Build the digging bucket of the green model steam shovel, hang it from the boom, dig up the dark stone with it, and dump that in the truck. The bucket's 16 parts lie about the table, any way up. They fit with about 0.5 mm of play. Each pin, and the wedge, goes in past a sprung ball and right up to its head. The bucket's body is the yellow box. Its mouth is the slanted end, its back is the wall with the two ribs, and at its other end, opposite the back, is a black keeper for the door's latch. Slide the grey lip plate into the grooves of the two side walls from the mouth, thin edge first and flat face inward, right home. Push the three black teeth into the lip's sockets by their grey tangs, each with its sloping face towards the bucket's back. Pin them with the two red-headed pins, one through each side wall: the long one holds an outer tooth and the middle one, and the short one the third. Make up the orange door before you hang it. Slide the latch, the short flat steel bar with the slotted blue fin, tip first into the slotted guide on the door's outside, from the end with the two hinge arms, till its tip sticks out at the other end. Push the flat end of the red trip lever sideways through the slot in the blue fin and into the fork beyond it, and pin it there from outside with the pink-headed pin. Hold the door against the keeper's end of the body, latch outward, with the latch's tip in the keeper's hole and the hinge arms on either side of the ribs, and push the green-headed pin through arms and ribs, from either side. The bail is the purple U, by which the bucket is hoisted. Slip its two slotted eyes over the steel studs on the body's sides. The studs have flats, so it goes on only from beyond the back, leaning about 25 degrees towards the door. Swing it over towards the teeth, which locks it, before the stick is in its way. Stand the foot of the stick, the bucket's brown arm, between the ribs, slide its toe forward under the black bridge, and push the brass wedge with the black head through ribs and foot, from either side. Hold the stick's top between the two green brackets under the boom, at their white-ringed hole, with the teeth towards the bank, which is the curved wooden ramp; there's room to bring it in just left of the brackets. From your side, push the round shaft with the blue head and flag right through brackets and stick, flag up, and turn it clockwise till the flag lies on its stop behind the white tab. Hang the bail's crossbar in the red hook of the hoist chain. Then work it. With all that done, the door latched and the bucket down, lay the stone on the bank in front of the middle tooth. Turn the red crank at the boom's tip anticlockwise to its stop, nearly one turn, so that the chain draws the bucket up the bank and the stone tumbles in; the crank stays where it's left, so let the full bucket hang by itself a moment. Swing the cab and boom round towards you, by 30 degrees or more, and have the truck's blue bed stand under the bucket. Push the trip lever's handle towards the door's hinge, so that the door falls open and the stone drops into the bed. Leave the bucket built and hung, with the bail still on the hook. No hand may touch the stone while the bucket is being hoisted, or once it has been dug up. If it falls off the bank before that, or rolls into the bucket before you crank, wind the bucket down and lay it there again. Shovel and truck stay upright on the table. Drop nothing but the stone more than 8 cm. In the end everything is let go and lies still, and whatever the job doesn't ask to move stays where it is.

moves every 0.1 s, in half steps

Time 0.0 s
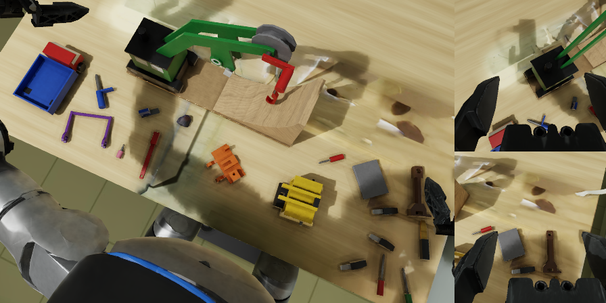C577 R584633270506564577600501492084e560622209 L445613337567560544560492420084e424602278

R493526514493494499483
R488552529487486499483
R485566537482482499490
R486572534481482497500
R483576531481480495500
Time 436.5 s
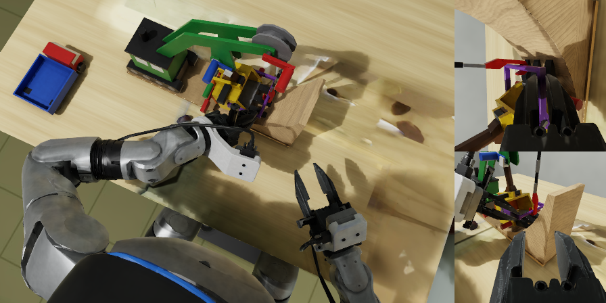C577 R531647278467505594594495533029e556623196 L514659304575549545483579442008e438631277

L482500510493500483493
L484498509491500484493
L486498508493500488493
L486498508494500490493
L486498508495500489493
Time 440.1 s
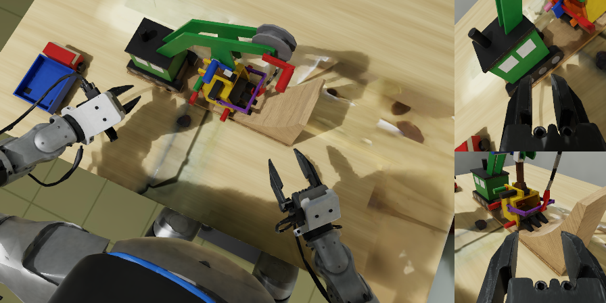C577 R520648284463515592592495538042e556625203 L458654314562544565553538424019e413603259

R425512534480490493500 L435514521485476489500
R424520532480490493500 L433516521485474489500
R426528531478490494500 L430516520483474490500
R430532529480490493500 L432516520483474490500
R434540528480492493500e465534556 L430516520483474490500
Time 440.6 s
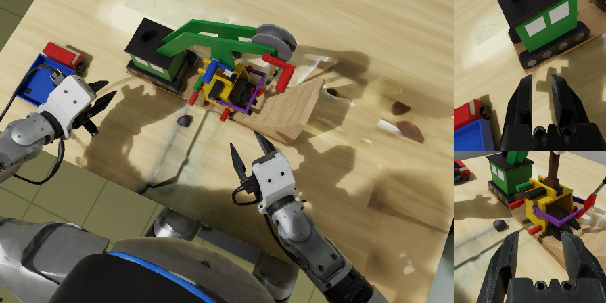C577 R505652292458529586589497545042e553631216 L446657318555547569568523430019e412605257

R436548529481492491500e458532555 L430518519483474490500
R443548528483494490500 L430518519482474492500
R448548531486492488500 L428518519482474492500
R447552529485492491500 L430518519482474492500
R447548529488492492500 L432518518484476492500
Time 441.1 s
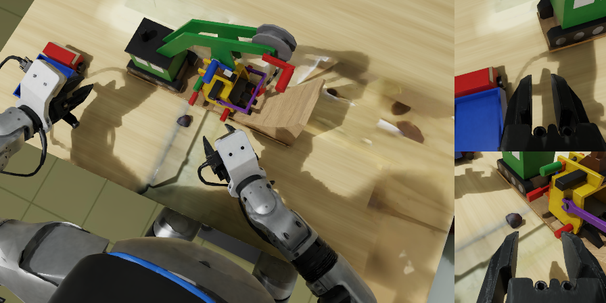C577 R493663298456542579587499549042e544636226 L433660322547552572580509441019e412607256

R465534519491494493500 L448516511488482496500
R469526515493494494500 L455516506488484498500
R469520513494494496500 L458514504488486498500
R465518515497494497500 L459512506490486498500
R473514513497496497500 L463510505492488497500
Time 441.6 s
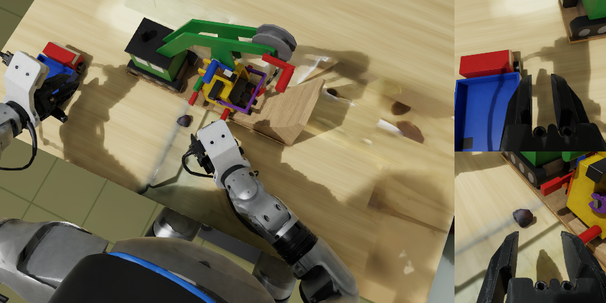C577 R487670300455549575586499551042e539637232 L426662324542555572586501449019e412609257

R477508512 L468510502493490499500
R476504510499494498500 L470508502494492500500
R478502509499494498500 L475508502494492500500
R478500509 L475508502494492500500
R478502509 L475508502494492500500
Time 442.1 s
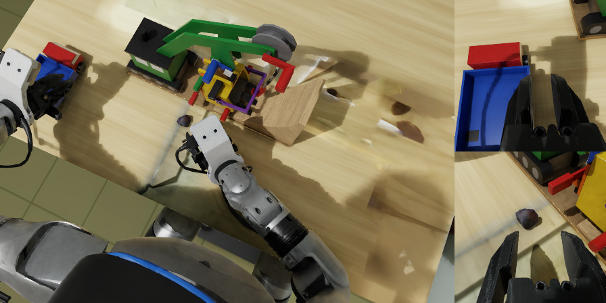C577 R485673302455552573585500552042e536637235 L423663325541556572588498452019e413611257

R480500508502496499500 L477506501494492500500
R483494507 L480506500496494502500
R486490504 L486504497
R486488504504496500500 L488502498
R486488504504496500500 L489500500
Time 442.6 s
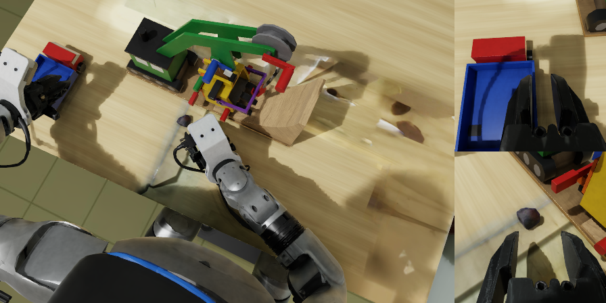C577 R484674302456552573585500552042e534637235 L421664325539558572589496454019e413611258

R486488504504496500500 L490500502
R486488504 L492500501
R486488504 L489500500
R490492502 L488502498
R494494502 L488502498
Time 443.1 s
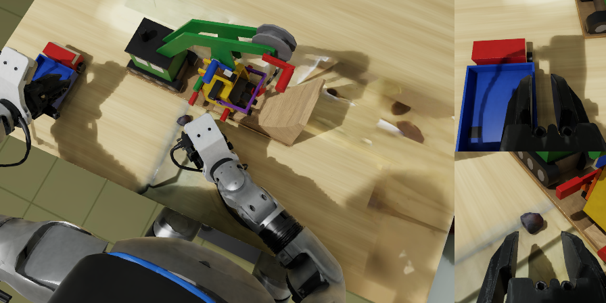C577 R482673302455551573585499553042e534637236 L422664325540557572589497454019e413611258

R496496502 L488502498
L488502498
L488502498
L491502499
L494500500
hold
